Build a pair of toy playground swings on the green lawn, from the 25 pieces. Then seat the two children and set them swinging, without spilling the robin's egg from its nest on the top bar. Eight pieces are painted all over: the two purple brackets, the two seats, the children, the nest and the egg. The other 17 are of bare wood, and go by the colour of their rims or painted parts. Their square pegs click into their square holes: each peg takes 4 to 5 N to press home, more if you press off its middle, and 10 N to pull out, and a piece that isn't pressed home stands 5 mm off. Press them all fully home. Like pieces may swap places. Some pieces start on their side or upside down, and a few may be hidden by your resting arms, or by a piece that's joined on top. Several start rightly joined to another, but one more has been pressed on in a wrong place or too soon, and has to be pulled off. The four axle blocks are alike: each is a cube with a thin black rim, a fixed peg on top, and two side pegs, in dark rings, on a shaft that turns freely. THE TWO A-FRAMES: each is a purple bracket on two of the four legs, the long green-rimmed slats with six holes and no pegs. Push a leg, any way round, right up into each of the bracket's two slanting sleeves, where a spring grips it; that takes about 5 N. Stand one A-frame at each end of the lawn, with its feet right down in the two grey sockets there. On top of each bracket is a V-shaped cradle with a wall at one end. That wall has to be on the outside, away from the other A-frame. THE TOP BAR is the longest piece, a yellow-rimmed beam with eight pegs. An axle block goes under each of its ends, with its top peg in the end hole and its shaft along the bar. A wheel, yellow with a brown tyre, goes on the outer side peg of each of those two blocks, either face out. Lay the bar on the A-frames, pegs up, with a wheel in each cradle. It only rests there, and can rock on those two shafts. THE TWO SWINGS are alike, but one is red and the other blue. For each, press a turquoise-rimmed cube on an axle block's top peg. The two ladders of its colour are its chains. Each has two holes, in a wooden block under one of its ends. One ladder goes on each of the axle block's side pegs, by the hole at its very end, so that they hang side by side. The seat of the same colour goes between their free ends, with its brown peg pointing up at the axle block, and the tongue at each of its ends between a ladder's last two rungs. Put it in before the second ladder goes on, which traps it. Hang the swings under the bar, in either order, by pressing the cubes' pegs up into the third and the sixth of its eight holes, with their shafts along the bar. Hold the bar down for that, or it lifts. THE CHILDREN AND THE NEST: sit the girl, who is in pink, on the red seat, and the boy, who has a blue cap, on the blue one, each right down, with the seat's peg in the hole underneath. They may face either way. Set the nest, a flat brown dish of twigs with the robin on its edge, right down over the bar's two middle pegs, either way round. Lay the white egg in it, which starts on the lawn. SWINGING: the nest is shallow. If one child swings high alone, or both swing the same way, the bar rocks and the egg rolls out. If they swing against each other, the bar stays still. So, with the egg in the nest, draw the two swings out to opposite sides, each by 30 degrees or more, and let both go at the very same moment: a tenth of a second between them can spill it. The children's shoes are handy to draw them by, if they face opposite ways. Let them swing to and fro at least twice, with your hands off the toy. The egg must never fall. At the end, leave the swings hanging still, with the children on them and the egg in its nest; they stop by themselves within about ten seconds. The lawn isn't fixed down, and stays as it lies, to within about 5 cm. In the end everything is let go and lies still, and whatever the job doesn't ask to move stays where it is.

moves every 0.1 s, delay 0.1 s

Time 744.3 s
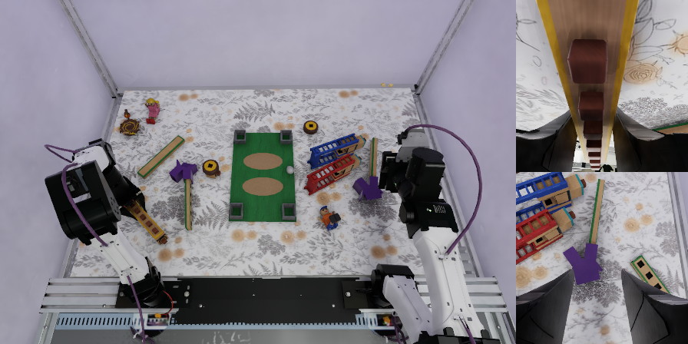C560 R587690360512551585599490491048 L404736348510599488571501571030

R499522495485503512500
R497522495486503511500 L500500502
R496522495488502509500 L500500502
R495522495489500507500 L500500502
R495522495490500505500
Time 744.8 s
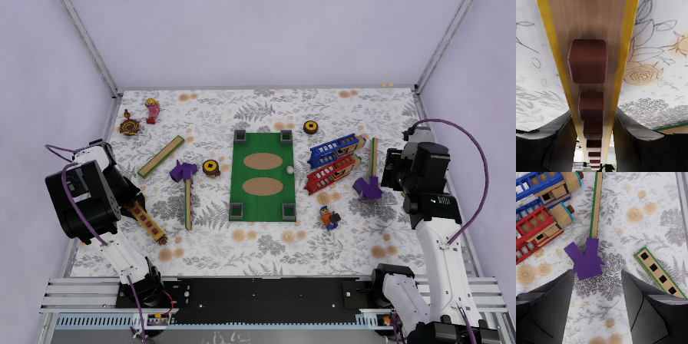C560 R588692360512557581599497488048 L404736348510599488571501570030

R496521495490500505500
R496520496490500504500
R496520496490500504500
R496520496491500504500
R497520497491500504500
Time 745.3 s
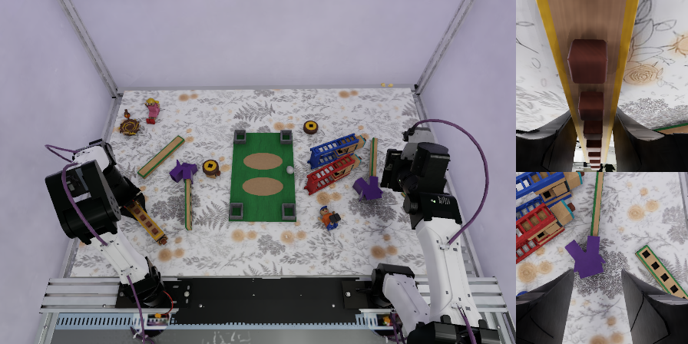C560 R588692360511558581599497488048 L404736348510599488571501570030

R497520497491500504500
R497520497491500504500
R496520497491500504500
R497520497491500504500
R497517496492499504500
R497515496493499503500
R497513496494499503500
R497513497494500503500
R497513497494500503500
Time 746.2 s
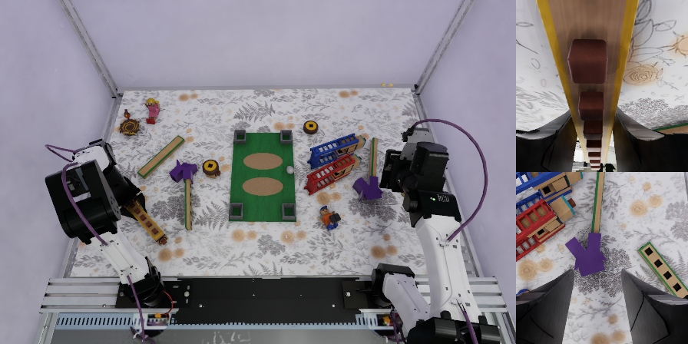C560 R587694360510560579599498488048 L404736348510599488571501570030

R498513497494500502500
R498513497494500502500
R498513497494500502500
R498513497494500502500
R498513497494500502500
R497513497494500502500
R498512497494500502500
R498509497496500502500
R499506498497500501500
R499505499
R499505499
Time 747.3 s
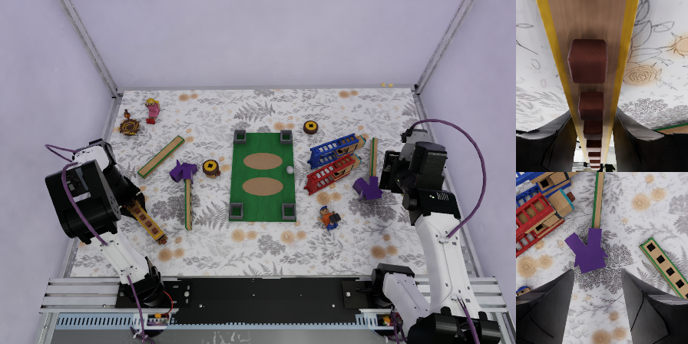C560 R587696359510563577599499488048 L404736349510599489571501570030

R499504499 L499500500500499500524
R499504499 L498500500500499500524
R499504499 L498500500500499500522
R499504499
R498504499 L501500496
R498504499 L501500496
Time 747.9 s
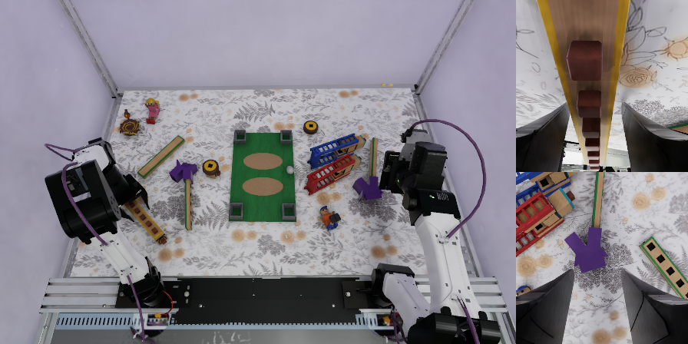C560 R587696359510563577599499488048 L404736350509599490571500570053

R499504499 L501493496
R500504499 L500485497
R500504499 L499472497
R499504499 L500460495
R498504499 L508451497500504500500
R499504499 L517445498502509501500
R499504499 L530453503504512502505
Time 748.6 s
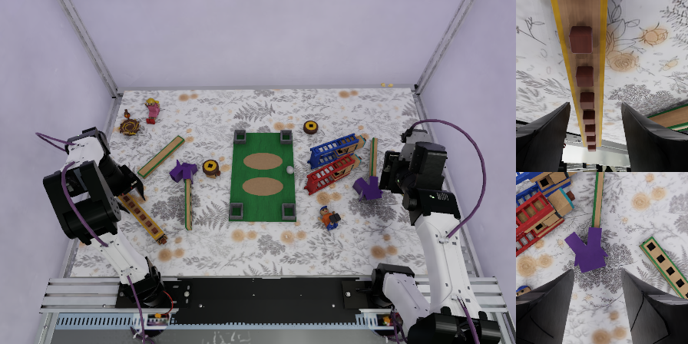C560 R587696359510563577599499488048 L402724354507600494572499569053

R499504499 L540465507504514503505
R499504499 L544478509503513503500
R499504499 L530487503501508502500
R499504499 L528490506502505502508
R499504499 L529491510503504503508
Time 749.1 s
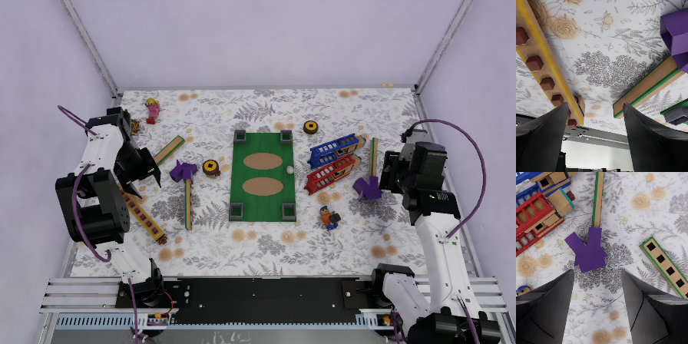C560 R587696359510563577599499488048 L417716360504600499585497553060

R499504499 L536491516505505504506
R499504499 L529492513504504503500
R499504499 L528496515505503503508
R499504499 L526499517505503504508
R499504499 L532501522506504505506
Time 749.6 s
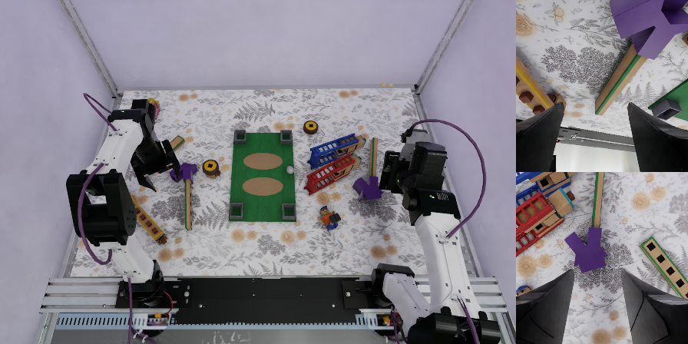C560 R587696359510563577599499488048 L429714365502600504589496545073

R499504499 L527501519505504504500
R499504499 L527501520505504504508
R499504499 L526501521506503504508
R499504499 L531501525507505505506
R500504499 L525501519506504504500
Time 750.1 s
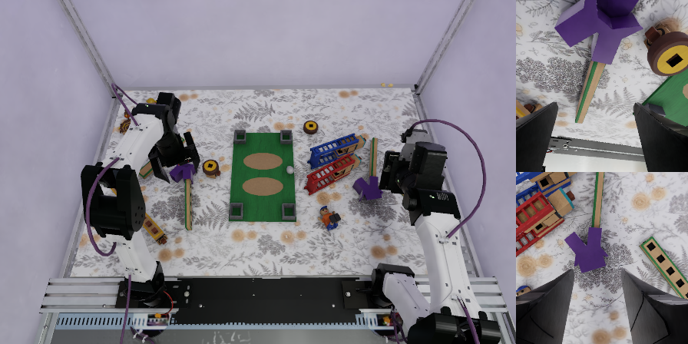C560 R587696359510563577599499488048 L442714373499599510594497535080

R499504499 L524501518506504504505
R499504499 L518500516506503504505
R499504499 L517499518506503504500
R500504499 L517500516506503504500
R499504499 L516500514505503503500
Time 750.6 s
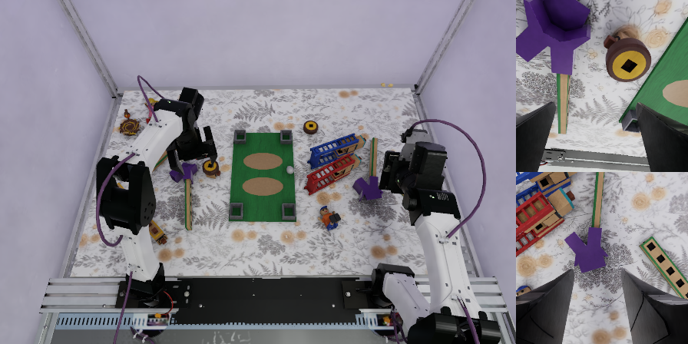C560 R587696359510563577599499488048 L452715379498599516597498525085

R499504499 L511500511505502503500
R498504499 L507499510504500503500
R499504499 L506499509505501503500
R499504499 L506499509505502503500
R499504499 L507499509505503504500
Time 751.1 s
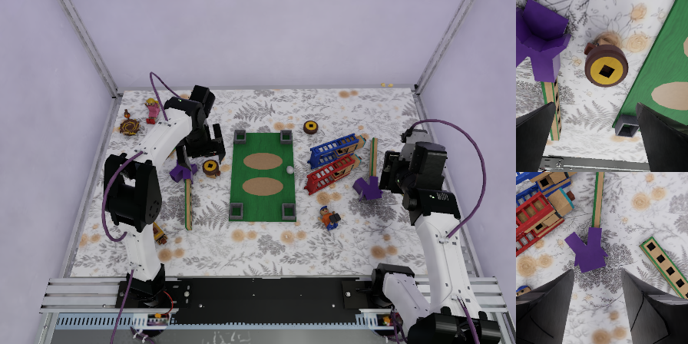C560 R587696359510563577599499488048 L456715381497598520598498521085

R499504499 L507499509505504504500
R499504499 L505499508505504504500
R499504499 L502499506504503503500
R499504499 L499499505503501503500
R499504499 L497499504503501502500
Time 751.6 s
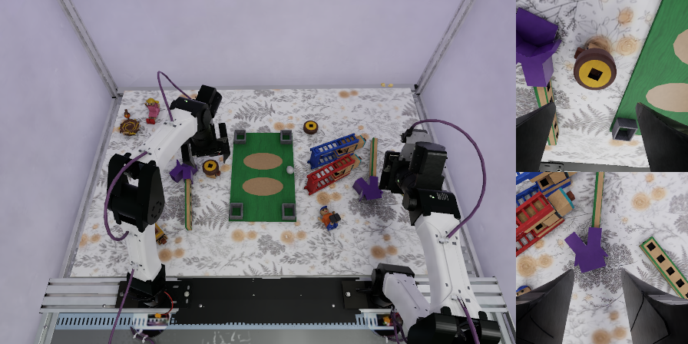C560 R587696359510563577599499488048 L458715382497597522598499518085

R500504499 L498499504503500502500
R499504499 L498500504502501502500
R499504499 L498500503502501502500
R498504499 L497500503
R499504499 L498499503
R499504499 L498500502
R500504499 L498500502
R499504499 L498500502
R499504499 L498500502
R499504499 L498500502
R499504499 L498500502
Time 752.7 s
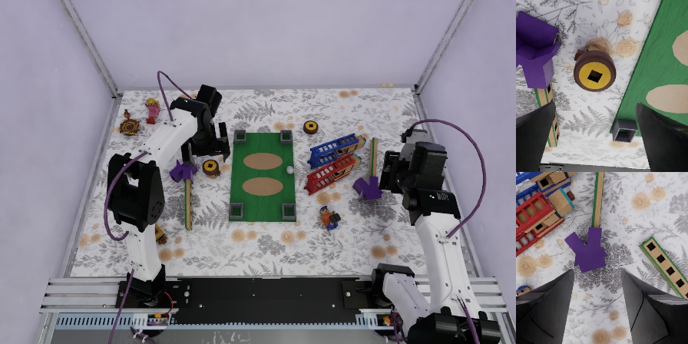C560 R587696359510563577599499488048 L458715383496597524598500518085

R499504499 L498500501
R498504499
R499504499
R499504499
R499504499
R499504499
R499504499
R500504499
R499504499
R499504499
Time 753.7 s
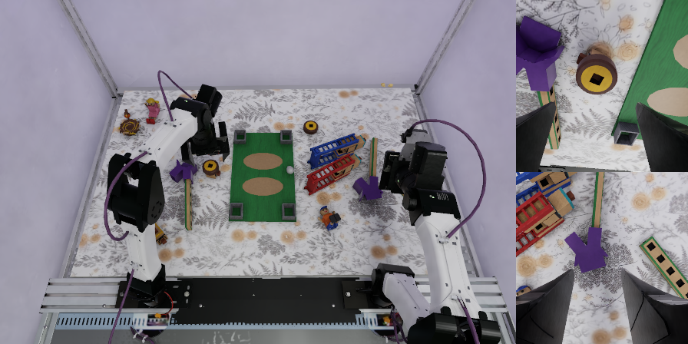C560 R587696359510563577599499488048 L458715384495597525599501517085

R498504499
R499504499 L498507501500501500500
R499504499 L497515503500503500500
R499504499 L497521504500504500500
R499504499 L499523506500504500500
R499504499 L501521507501503500500
R500504499 L501518507
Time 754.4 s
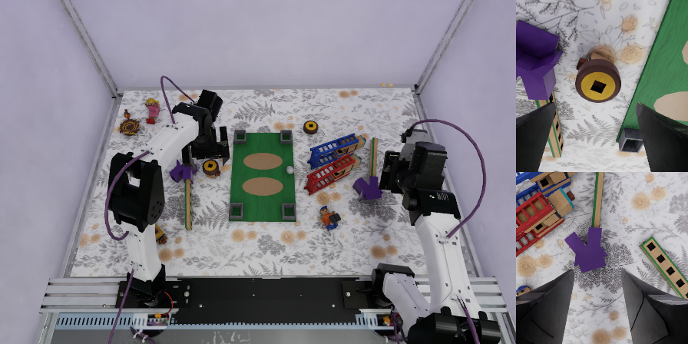C560 R587696359510563577599499488048 L457720384495597525599501513085

R499504499 L500518505
R499504499 L500517505
R499504499 L500517504
R499504499 L500517503
R499504499 L499516502
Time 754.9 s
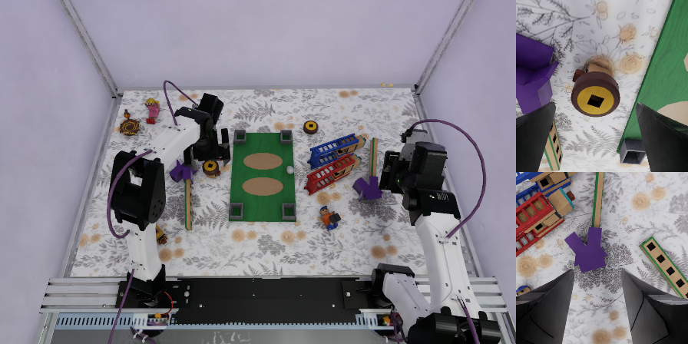C560 R587696359510563577599499488048 L458724385496596527599501512085

R499504499 L499515502
R499504499 L499514502
R499504499 L499512502
R499504499 L499510501
R500504499 L498509500
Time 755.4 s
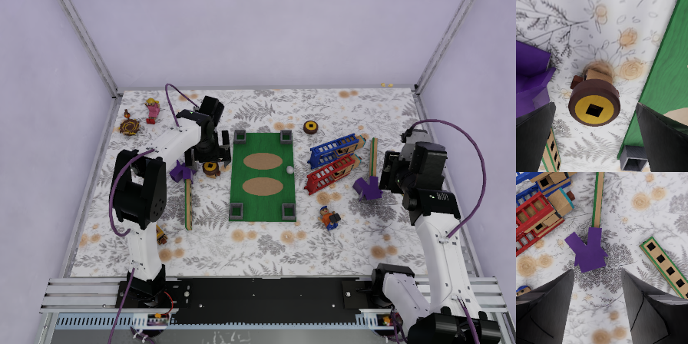C560 R587696359510563577599499488048 L458726386496596527599501512085

R499504499 L498508500
R499504499 L498508500
R499504499 L498508500
R499504499 L498507500
R499504499 L498507500
R499504499 L498507500
R499504499 L498507500
R499504499 L498508499
R499504499 L498507500
R499504499 L499504500
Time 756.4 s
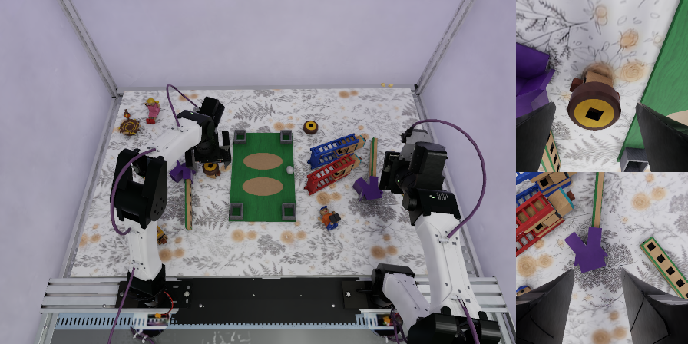C560 R587696359510563577599499488048 L458728386495596526599502512085

R499504499 L499502500
R499504499
R500504499
R499504499
R499504499
R499504499 L499502500
R499504499
R499504499
R499504499
R499504499
R499504499
R499504499
R499504499
R499504499
R499504499 L499500500500500499460
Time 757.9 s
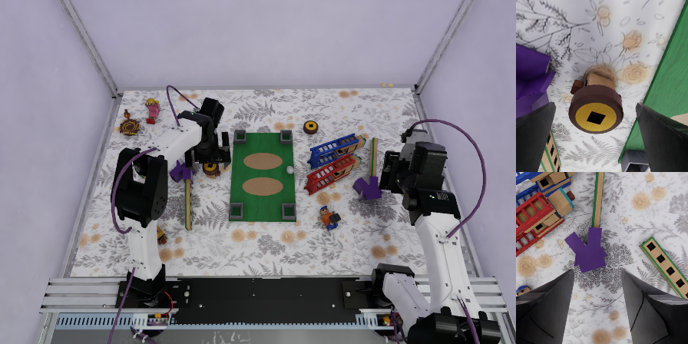C560 R587696359510563577599499488048 L457728386495597526599502512085

R499504499 L499500501500500499460
R499504499 L499499501500500499460
R498504499 L499499501500500500460
R499504499 L499499501500500500460
R499504499 L499499501500500500460
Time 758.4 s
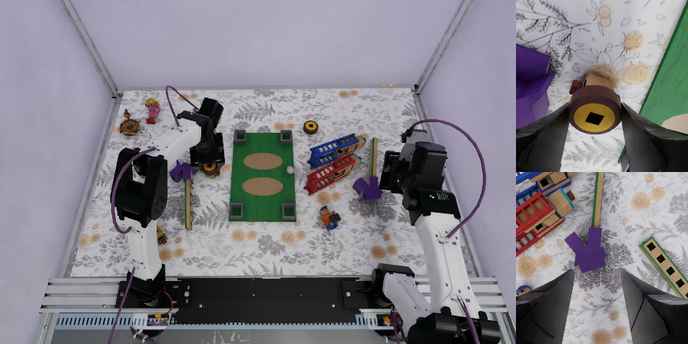C560 R587696359510563577599499488048 L457729386496597525599501512051

R499504499
R499504499
R499504499
R499504499
R499504499
R499504499
R499504499
R499504499
R499504499
R499504499
R499504499
R499504499
R499504499
R499504499
R499504499
R499504499
R499504499
R499504499
R499504499
R499504499
R499504499
R493496498500497502500 L499491501
R487489497502495504500 L499483501
R479475494507491507500 L500470500500500498490
R473464492511488510500 L501456500500500496490
R464457490514484512500 L508444496500499488490
R458457489514482513500 L514436488499499481490
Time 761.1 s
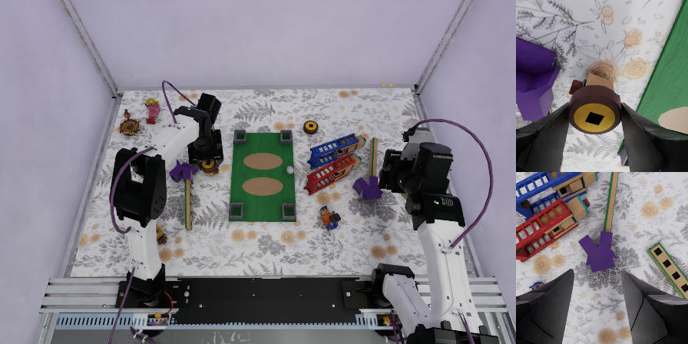C560 R582686357500554584600506497048 L457722387498597524599499514051

R453460488513480514500 L521431477497498475490
R452461487512480514500 L528425470496498472490
R450462486512480514505 L535421466496498470490
R463474490508485510505 L530439472497499477490
R463473491509486511500 L531441468495499477490
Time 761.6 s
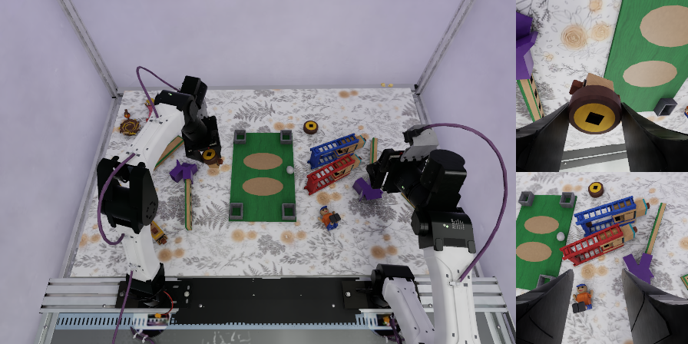C560 R566670352475536590596518520053 L463703380524595520595473516051

R467475494509488510500 L530446468494499478490
R465472494511487510500 L533443467494499478490
R467470494512488510500 L533440467495499478490
R477477497510491508500 L528447472497500482490
R477479497509492508505 L528448471496501482490
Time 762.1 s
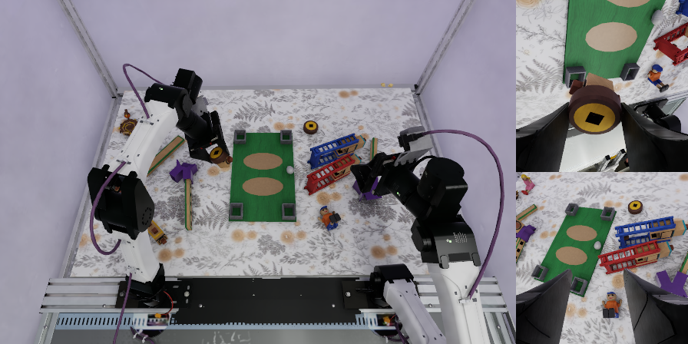C560 R555662349459523588590525536053 L471690373542590514587456521051

R475480497510491508505 L529448469495501481490
R470480495511489508500 L533444465494501480490
R478486498508493506500 L528451470496501483490
R480489500508495507500 L528448468496502482490
R480490501508495507500 L528446467495502481490
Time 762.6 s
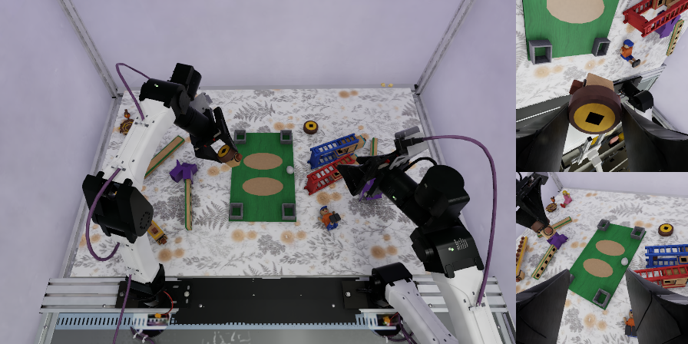C560 R546654346446509584582527550057 L478680367555583508580444524051

R475489499509493508500 L531443464493503480490
R482491501507496506500 L526450468495503483490
R482489501508496507500 L526448466494503482490
R481489500509495508500 L526447464493503481490
R476490498510493509500 L528442462492504480490
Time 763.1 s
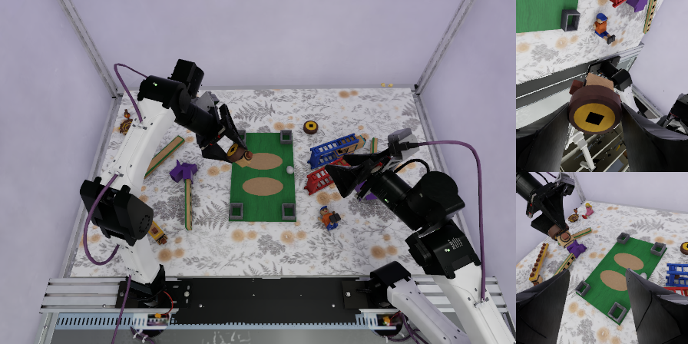C560 R537650343438497578574528561057 L485670361567574502571435528051

R473489497512492510506 L530438460491505478490
R472487496513492511506 L530436458490506476490
R475487497512493510505 L526441461490505478490
R475488497513493511500 L524441461488507477490
R475490499512493510500 L523442464489508476490
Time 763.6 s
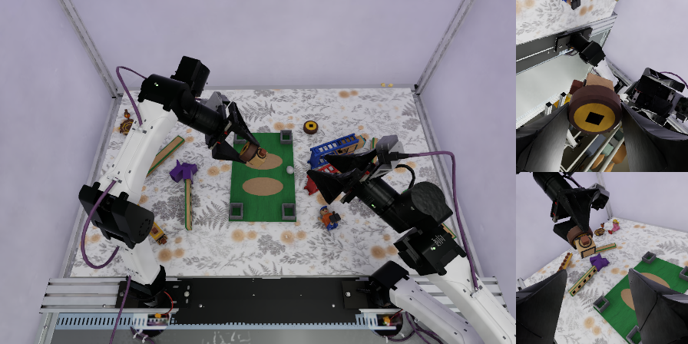C560 R527645340429480567562527574063 L494657353580559492558427535051

R478496500510494509500 L519447468491507478490
R479496499510493509500 L515455472492507480490
R481496498511493509500 L510461475494507482490
R483497497510493508500 L507468478494507484490
R484499495509493507500 L505474481496506488490
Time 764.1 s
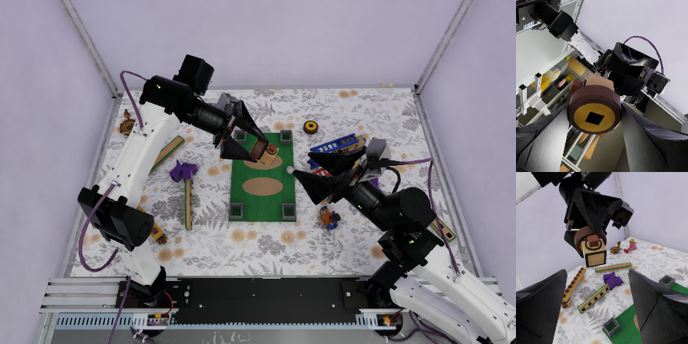C560 R519644340426467558553523581063 L498648349588544483547421540051

R485500494509493507500 L504477482498505491490
R487501492508492506500 L503479483499505492490
R488502493507493505500 L502480483499504493490
R489503493506493504500 L502481483499504493490
R489505493505494504500 L502481484500504494490
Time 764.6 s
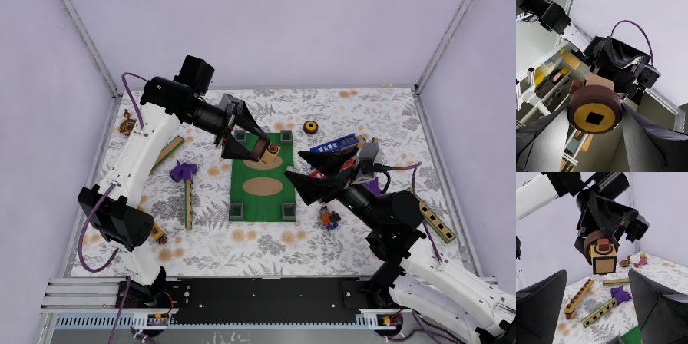C560 R515643339425457550546519586063 L499647349589541482545421541051

R489508493504494503500 L502482484500504494490
R491509495502496502500 L502481483500504494490
R494508496501497501500 L502481484500504494490
R496507497 L502481483500504494490
R496510498 L502481483500504494490
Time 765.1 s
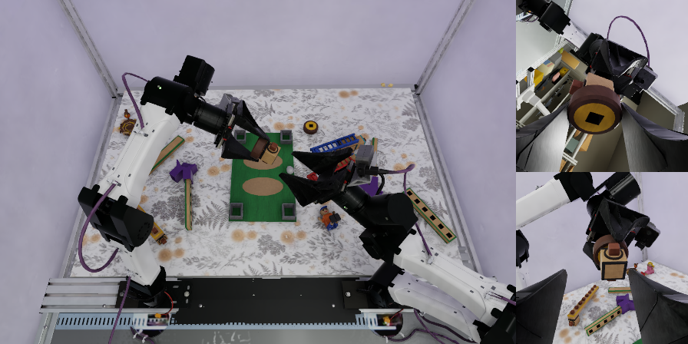C560 R513643338425452546543518589063 L499647349589541482545421541051

R496512499 L502481483500504494490
R496512499 L502481483500504494490
R496513498499498498500 L502481483500504494490
R496513499499498498500 L501483485500504494490
R496514499498498498500 L500486489501503495490
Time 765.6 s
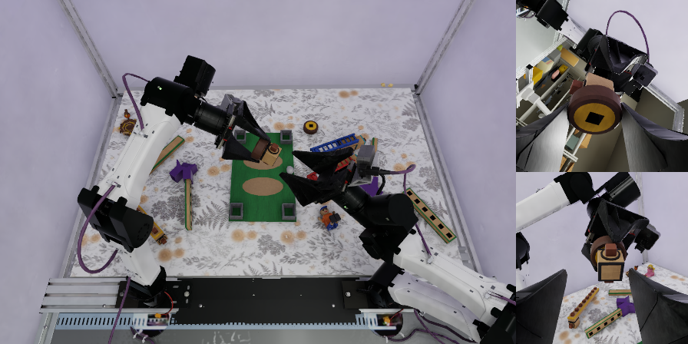C560 R513642337425451545542517589063 L500645346590538479543420541051

R496514500498499498500 L500492495
R496514500498499498500 L500497499
R496515500498499497500
R495515500498498497500
R495515500498498497500
R495516501498499497500
R496514500498499498500
R496514500498499498500
R496514500498499498500
R496515500498499497500
R496514500498499498500
R496515500498499497500
R495516500498499497500
R495515500498499497500
R495516501498499497500
R495516501498499497500
R496515501498499497500
R496515500498499497500
R496515500498499497500
R496515501498499497500
R495516501498499497500
R495516501498499497500
R496516501498499497500
R496515500498499497500
R496515500498499497500
R496516501498499497500
R495516501498499497500
R495516501498499497500
R496516501498499497500
R496515501498499497500
R496515501498499497500
R496515501498499497500
R496515501498499497500
R496515501498499497500
R496515501498499497500
R496515501498499497500
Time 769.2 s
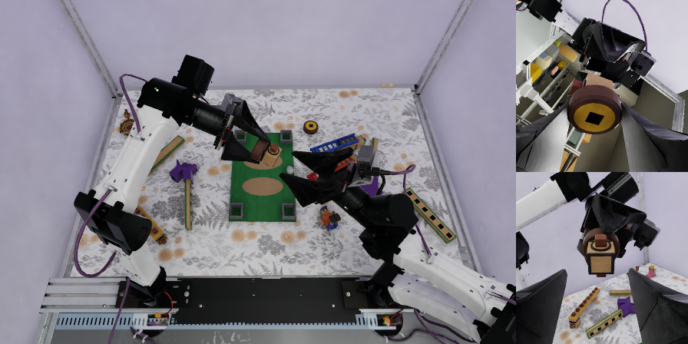C560 R513642337425451545542517589063 L499643344591536479542418539051

R497513501
R498508500
R499503500
hold
hold
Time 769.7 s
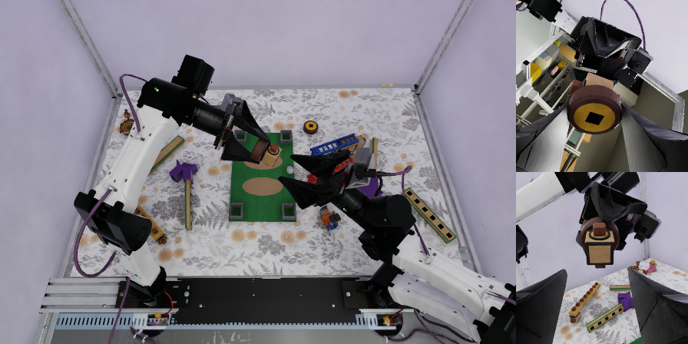C560 R512645337424453544541517589063 L499643344591536479542418539051

R495499503
R490499507
R485497510
R484492510
R487482508503500502500
R492476505505501504500
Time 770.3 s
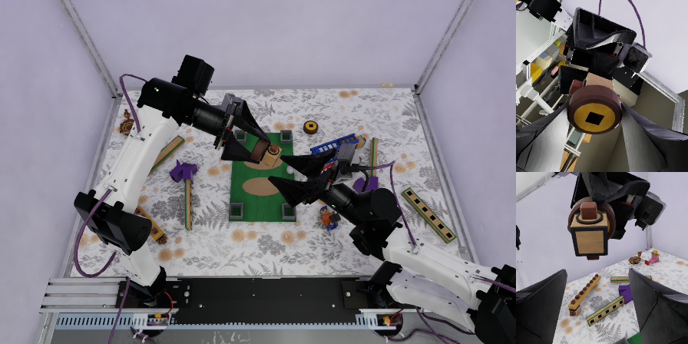C560 R506652341420461546541520589063 L499643344591536479542418539051

R496470502506501505500
R496474502505501505500
R495477504504502504500
R495479504504502503500
R496479504504502503500
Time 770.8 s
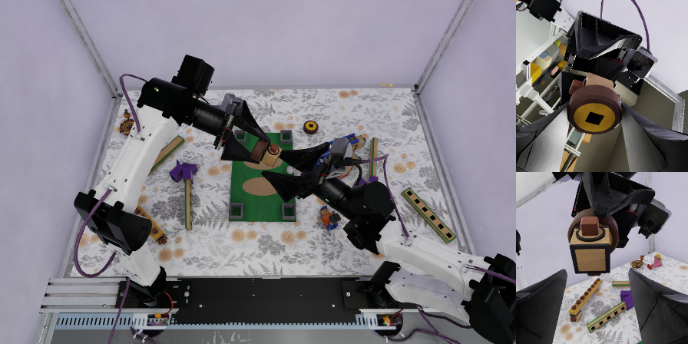C560 R503648342420458544539519590063 L499643344591536479542418539051

R498479504504503503500
R499481503504503503500
R500482502504503503500
R501484502504503503500
R502483503504503503500
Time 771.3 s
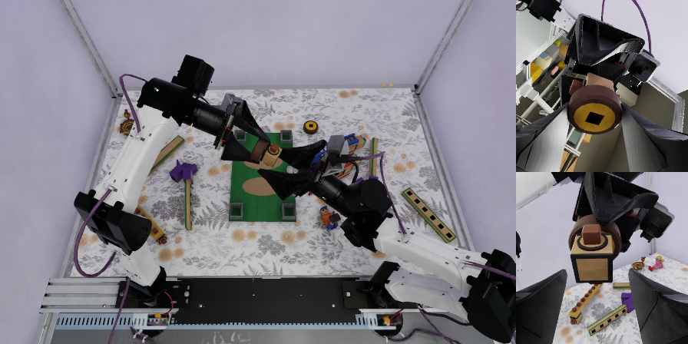C560 R502647343420458543539519590063 L499643344591536479542418539051

R502483502504503503500
R502483502503503503500
R502483502503503503500
R502483502503503503500
R502483502503503503500
R502484502503502503500
R502487501503502502500
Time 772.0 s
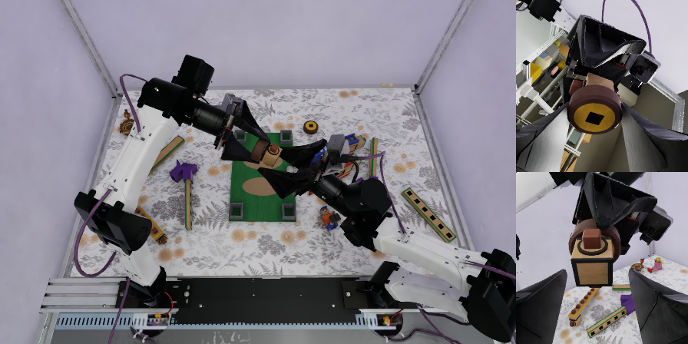C560 R502645343421456544540519590063 L499643344591536478542418540051

R502491501502502502500
R502491501502502502500
R502491501502502502500
R502491501502502501500
R501491501502501501500
R501492501
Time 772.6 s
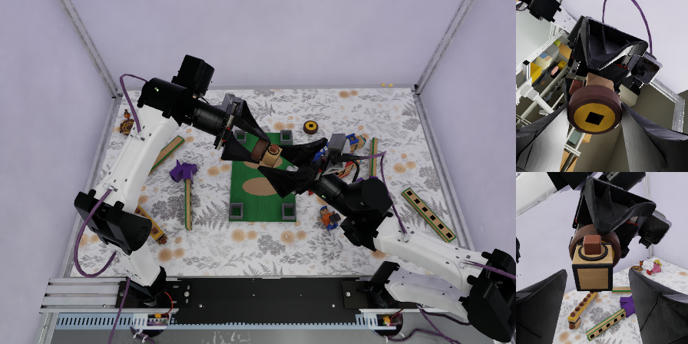C560 R502644343422456544540518590063 L499643344591536478542418540051

R501493500
R501494501
R501494501
R501494500
R501494500
R501494500
R501494501
R501495501
R501495500
R501497501
